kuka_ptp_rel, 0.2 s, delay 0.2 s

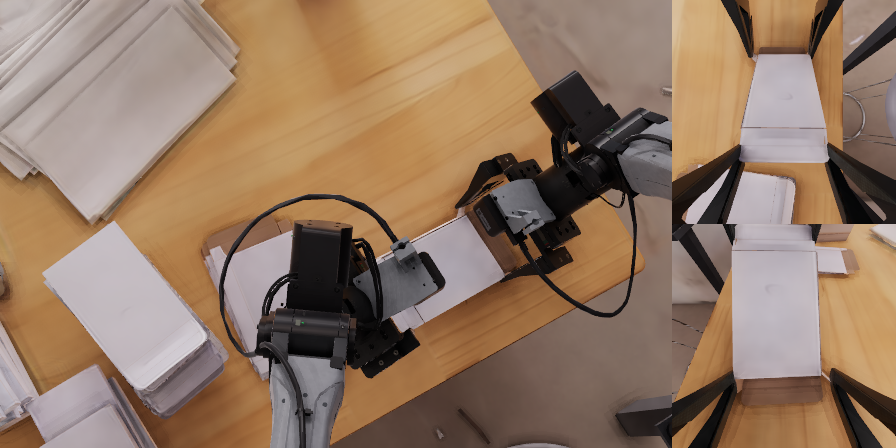R joints 4 112 57 -29 -50 -82, 319 -156 26, 2 77 -64, 100 -2 1, 98. L joints -37 114 84 -41 24 48, 314 -7 80, -1 -50 -87, -100 -2 2, 84. Camera 206 120 1264, 17 -11 -98, -52 -86 0

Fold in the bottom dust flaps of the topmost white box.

R: PTP_REL {A1 1.48, A2 2.80, A3 -4.06, A4 12.98, A5 -6.24, A6 8.06}
R: GRIP(98.2)
L: PTP_REL {A1 0.03, A2 0.06, A3 0.15, A4 -0.12, A5 0.14, A6 0.04}
L: GRIP(81.7)
